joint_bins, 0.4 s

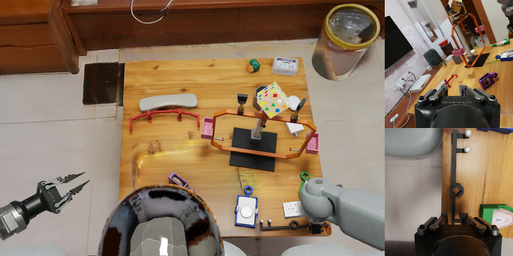R joints -17 12 -69 115 -13 -41 -48, 232 -398 18, 1 -17 -99, 100 6 0, 23. L joints 32 15 68 -116 -16 -43 -12, 307 261 243, 61 -73 -30, -76 -44 -47, 23. Camera -64 -32 1318, 44 0 -90, 0 -100 0

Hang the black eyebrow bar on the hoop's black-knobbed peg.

127 128 127 127 128 128 130 0 128 128 128 128 128 128 128 60
